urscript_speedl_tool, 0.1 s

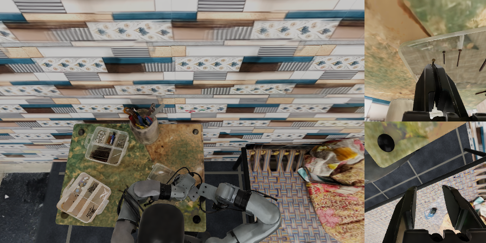R 137 1046 148, -1 100 -2, 47 2 88, 35. L -31 1114 243, -24 95 19, -65 -1 -76, 1. Camera 1142, -1 90 44, 100 1 0

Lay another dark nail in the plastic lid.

speedl(in_tool([0.000, 0.000, 0.000, 0.00, 0.00, 0.00]), a=5) # right
rq_move(146) # right
speedl(in_tool([-0.008, -0.008, 0.006, -0.18, -0.16, -0.48]), a=5) # left
rq_move(255) # left
